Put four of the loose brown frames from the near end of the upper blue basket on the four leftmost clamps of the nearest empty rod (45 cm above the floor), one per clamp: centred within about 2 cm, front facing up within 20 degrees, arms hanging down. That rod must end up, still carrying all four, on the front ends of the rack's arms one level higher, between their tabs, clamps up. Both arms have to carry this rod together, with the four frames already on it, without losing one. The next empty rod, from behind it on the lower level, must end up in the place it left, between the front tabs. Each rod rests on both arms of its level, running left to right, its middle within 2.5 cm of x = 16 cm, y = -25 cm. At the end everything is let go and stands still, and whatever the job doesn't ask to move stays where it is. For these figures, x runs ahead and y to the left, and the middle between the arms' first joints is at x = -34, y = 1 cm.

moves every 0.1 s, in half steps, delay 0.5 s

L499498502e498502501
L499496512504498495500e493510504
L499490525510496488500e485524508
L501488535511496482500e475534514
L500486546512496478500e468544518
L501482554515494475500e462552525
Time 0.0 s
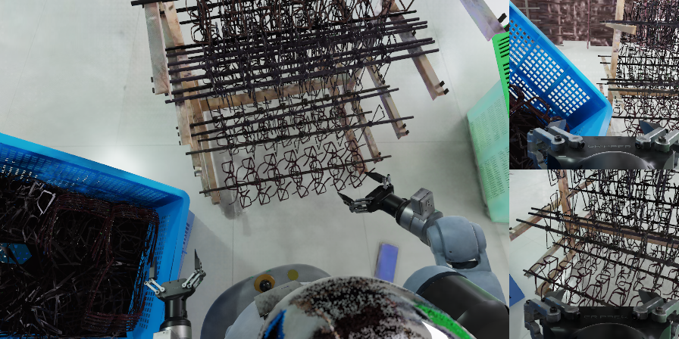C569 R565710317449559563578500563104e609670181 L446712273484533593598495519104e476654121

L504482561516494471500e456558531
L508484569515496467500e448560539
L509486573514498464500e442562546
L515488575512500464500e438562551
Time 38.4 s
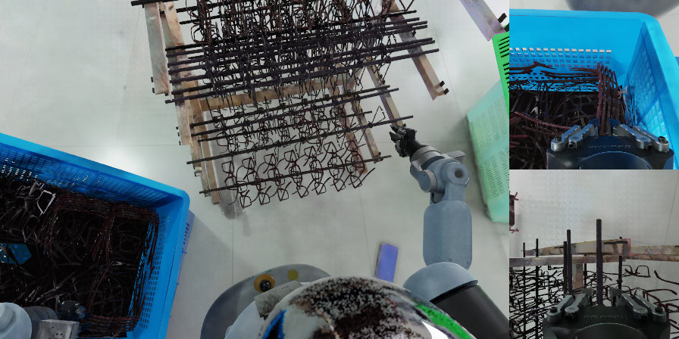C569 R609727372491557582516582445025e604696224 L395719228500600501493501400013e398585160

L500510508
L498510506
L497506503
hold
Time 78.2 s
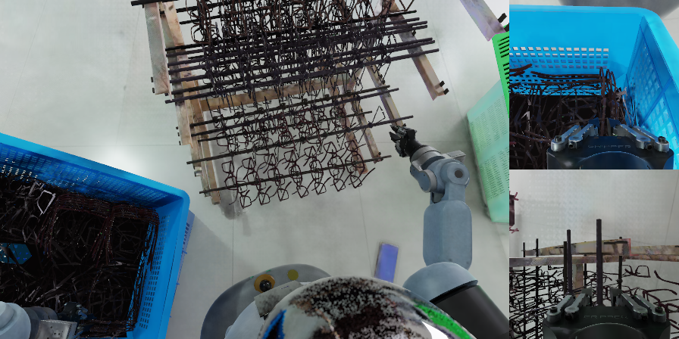C569 R609727372491557582516582445025e604696224 L393726226505600500492500400013e395586165

L500500500500500500494
hold
hold
hold
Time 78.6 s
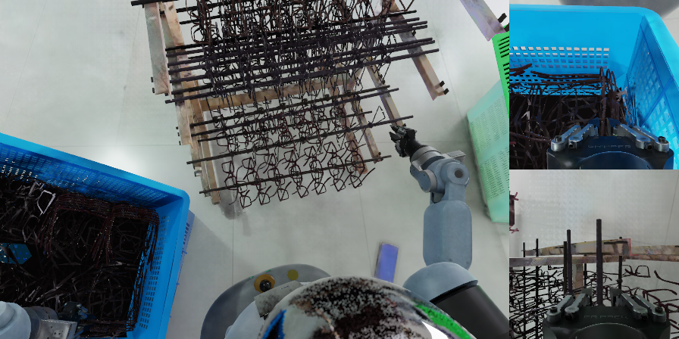C569 R609727372491557582516582445025e604696224 L393725227505600500492500400006e395586165

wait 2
L501486502
L501472504
L500460516
L501458527
L504452547
L504446561
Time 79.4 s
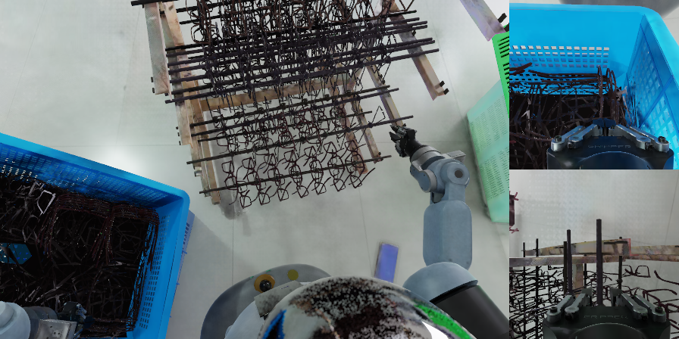C569 R609727372491557582516582445025e604696224 L393725226505600499492500400003e395585165

L503446571
L501446571
L500468544
L500490516
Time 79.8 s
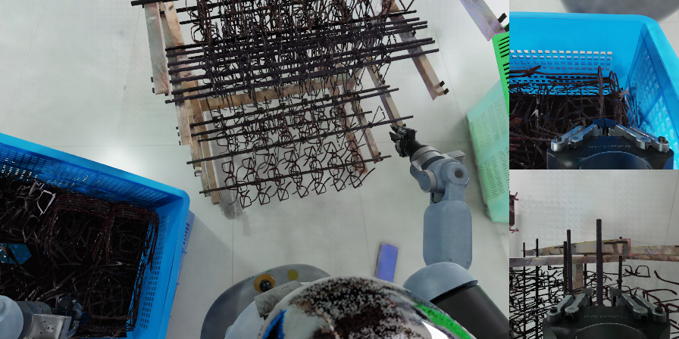C569 R609727372491557582516582445025e604696224 L394716231505600498492499400003e395585164

hold
hold
L522488502502496492498
L546474507504492487498
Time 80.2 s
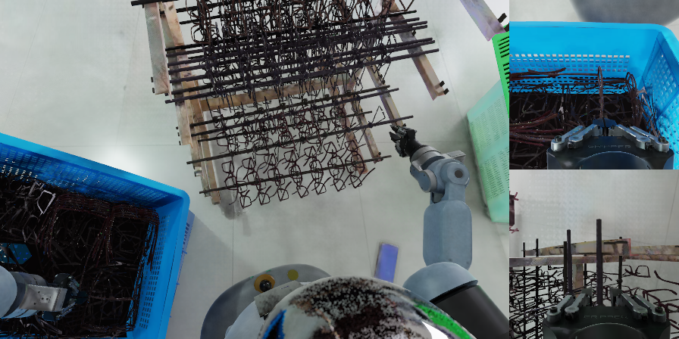C569 R609727372491557582516582445025e604696224 L394707243505600500492500400003e393590165

L571458514506490479498
L593448516508490473498
L606448523509486467498
L616450530509484461498
L617454535507480458498
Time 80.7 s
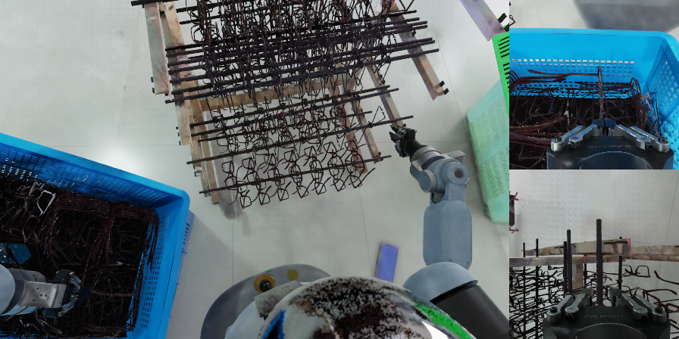C569 R609727372491557582516582445025e604696224 L400705244510599501495502400003e394589164

L617456541507478458498
L612460544505478458498
L607462547504476455498
L599468548502474455498e485524510
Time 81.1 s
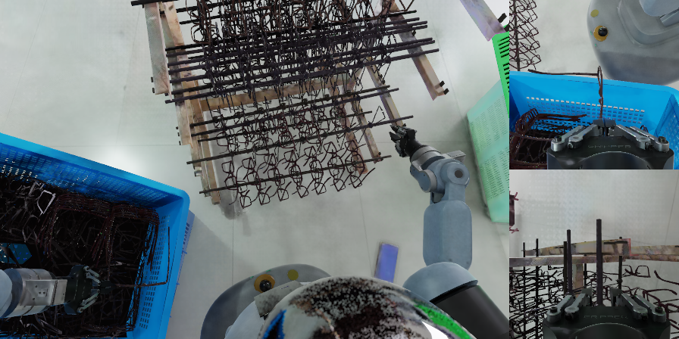C569 R609727372491557582516582445025e604696224 L423694249535593509507507400004e396588161

L590472548500474456498e484528514
L580476547498474456498
L576478548496474455498
L565482549493472457498
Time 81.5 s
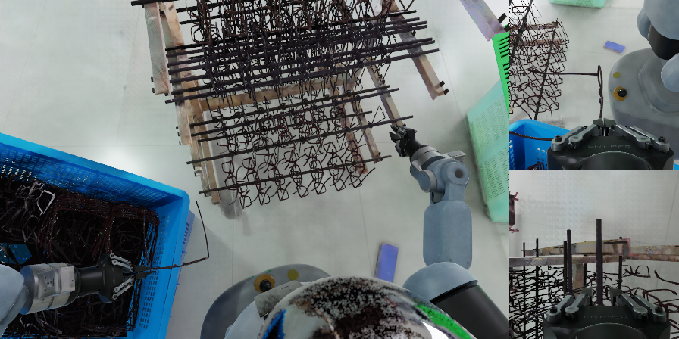C569 R609727372491557582516582445025e604696224 L448684259560577522527506404004e394592161

L559484550493472457498
L548488551491474458498
L542490551487474457497
L531496552485472458497
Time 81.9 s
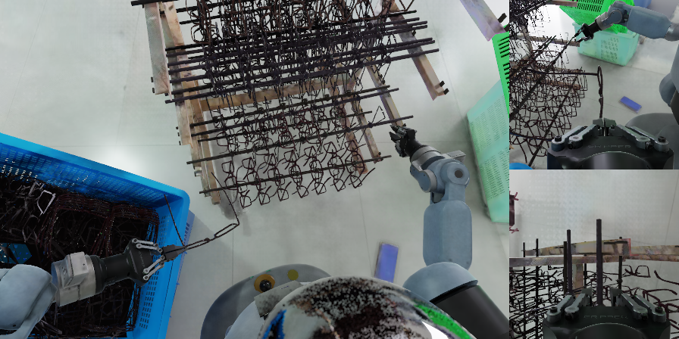C569 R609727372491557582516582445025e604696224 L465678270576554536546493412004e390600164

L525500551485474458497
L517502550483474458497
L511506551480474459497
L505512549478476459497
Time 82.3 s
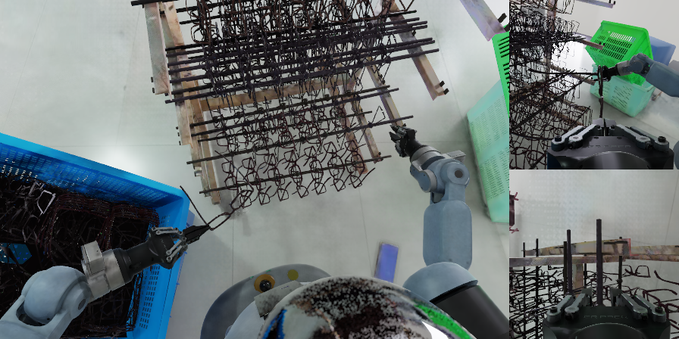C569 R609727372491557582516582445025e604696224 L476673282581531550558471424004e387613168

L499514548478476459497
L492520545476478460497
L490520543476480460497
L487526540473480461497
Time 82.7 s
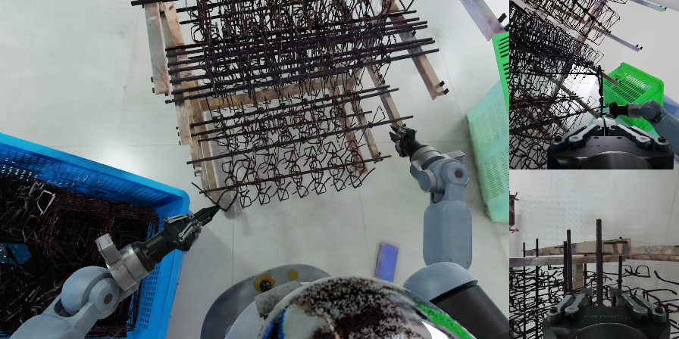C569 R609727372491557582516582445025e604696224 L480673294577513563558444441004e385627172

L483528537471482461497
L485530533470484460497
L485530533469484462497
L488532528469488462497
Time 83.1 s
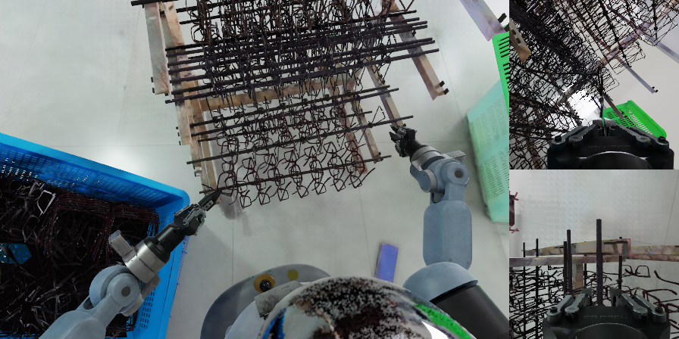C569 R609727372491557582516582445025e604696224 L478675304568502574544419462004e386640175

L489532526470490460497
L483536537477492471497
L483538545484494481497
L479542561492496492497
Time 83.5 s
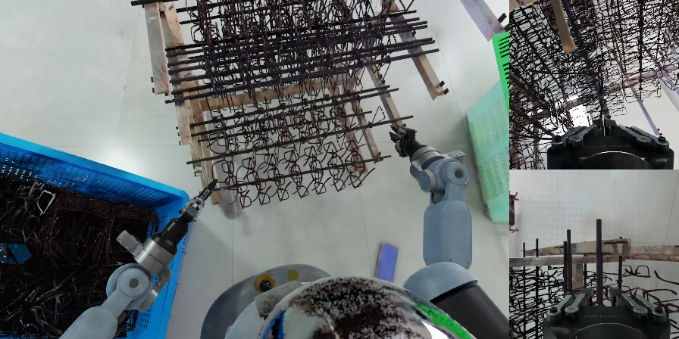C569 R609727372491557582516582445025e604696224 L474680312558501582521403487004e389648177

L481544567
L492554566
L504560559
L521554545
